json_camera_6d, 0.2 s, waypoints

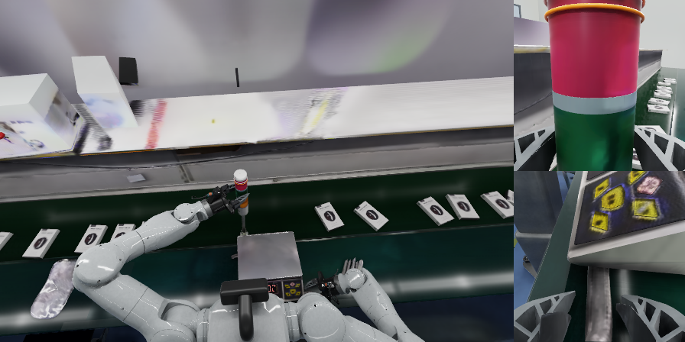R 244 581 1046, -74 49 46, -10 -76 64, 40. L -58 86 957, 85 -39 36, 53 62 -58, 51. Camera 1198, -3 -64 -77
{"right": {"position": [0.244, 0.581, 1.046], "rotation": [-0.661, -0.429, -0.616, -0.104, -0.760, 0.641], "gripper": 0.040}, "left": {"position": [-0.058, 0.086, 0.957], "rotation": [0.003, -0.684, -0.730, 0.531, 0.619, -0.578], "gripper": 0.051}}

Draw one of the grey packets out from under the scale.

{"right": {"position": [0.245, 0.582, 1.048], "rotation": [-0.661, -0.428, -0.616, -0.105, -0.760, 0.641], "gripper": 0.000}, "left": {"position": [-0.060, 0.083, 0.963], "rotation": [0.001, -0.691, -0.723, 0.538, 0.610, -0.582], "gripper": 0.010}}
